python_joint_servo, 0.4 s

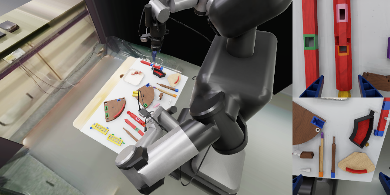R joints -81 -68 66 -100 -95 89 -47, 371 -221 276, -3 0 -100, 14 -99 0, 102. L joints -45 63 -91 -135 16 72 2, 226 176 68, 32 -6 -95, -19 -98 0, 46. Camera 104 436 910, 24 -45 -86, -88 -47 0
right.servo_j([-1.416, -1.190, 1.151, -1.747, -1.656, 1.551, -0.814])
right.gripper.move(0.102)
left.servo_j([-0.780, 1.102, -1.591, -2.351, 0.277, 1.250, 0.033])
left.gripper.move(0.046)

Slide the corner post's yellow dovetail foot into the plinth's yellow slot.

left.servo_j([-0.742, 1.071, -1.606, -2.311, 0.204, 1.243, 0.015])
left.gripper.move(0.045)
